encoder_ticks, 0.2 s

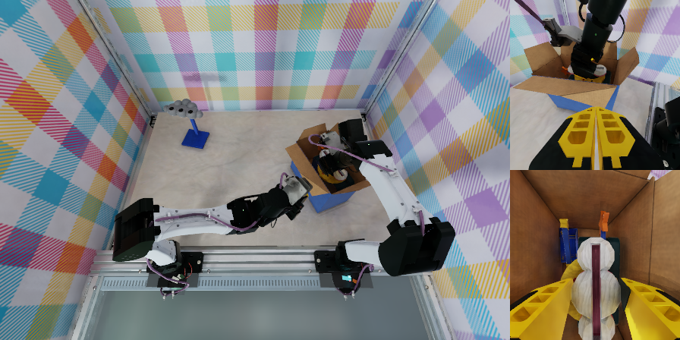R joints 8 77 68 -55 2 -20, 318 -275 180, 45 2 -89, 40 -90 19, 60. L joints -74 91 59 13 -19 -6, 180 -146 219, 55 -77 -32, -82 -58 -1, 0. Camera -109 0 850, 51 1 -86, 0 -100 -2
2135,2920,2825,1428,2072,1815,60,1207,3088,2720,2193,1832,1978,0

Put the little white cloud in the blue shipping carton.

2141,2904,2811,1450,2086,1828,53,1207,3088,2720,2193,1832,1978,0
